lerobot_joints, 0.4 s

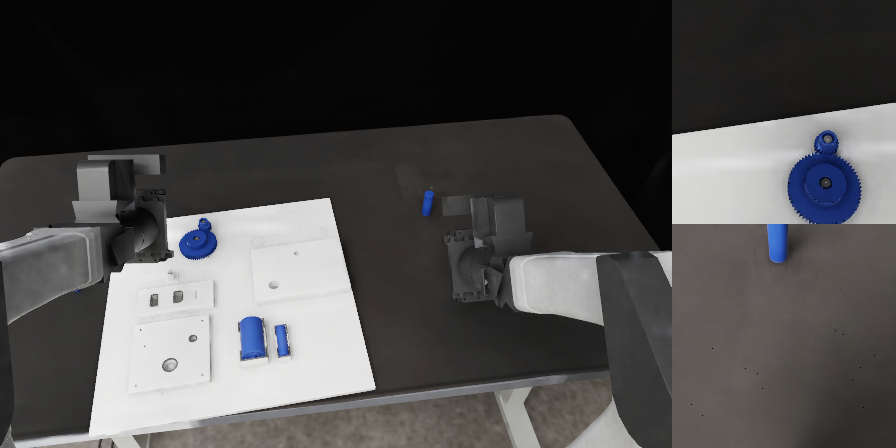R joints 0 87 37 5 0 1, 348 -253 32, 70 0 -71, -1 -100 -1, 10. L joints -7 99 60 1 0 0, 448 197 86, 77 -9 -63, -12 -99 0, 10. Camera -117 0 707, 68 -9 -73, -14 -99 -1
{"right_j1.pos": -0.5, "right_j2.pos": 86.7, "right_j3.pos": 36.8, "right_j4.pos": 4.5, "right_j5.pos": 0.1, "right_j6.pos": 0.6, "right_grip.pos": 13, "left_j1.pos": -7.3, "left_j2.pos": 99.2, "left_j3.pos": 59.6, "left_j4.pos": 0.7, "left_j5.pos": -0.2, "left_j6.pos": 0.2, "left_grip.pos": 14}

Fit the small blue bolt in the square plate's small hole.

{"right_j1.pos": -0.5, "right_j2.pos": 86.7, "right_j3.pos": 36.8, "right_j4.pos": 4.5, "right_j5.pos": 0.1, "right_j6.pos": 0.6, "right_grip.pos": 0, "left_j1.pos": -7.2, "left_j2.pos": 97.4, "left_j3.pos": 53.9, "left_j4.pos": 7.1, "left_j5.pos": -0.3, "left_j6.pos": 0.3, "left_grip.pos": 0}
